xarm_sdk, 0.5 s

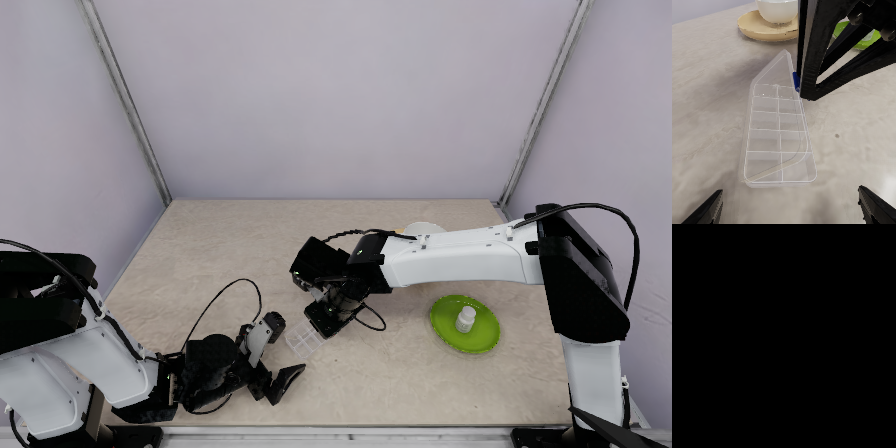R 206 24 83, 26 27 -93, -70 72 2, 21. L 163 102 48, 60 -67 -44, -75 -67 0, 91. Camera -175 0 653, 77 0 -63, 0 -100 0
right.set_servo_cartesian([206.5, 24.2, 83.3, 178.9, 21.9, -136.1])
right.set_gripper_position(197)
left.set_servo_cartesian([163.4, 102.1, 48.0, -179.8, -64.2, -48.5])
left.set_gripper_position(843)

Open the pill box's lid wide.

right.set_servo_cartesian([195.6, 14.7, 70.1, 179.5, 17.8, -135.8])
right.set_gripper_position(148)
left.set_servo_cartesian([167.1, 113.6, 45.3, -178.9, -63.5, -47.0])
left.set_gripper_position(850)
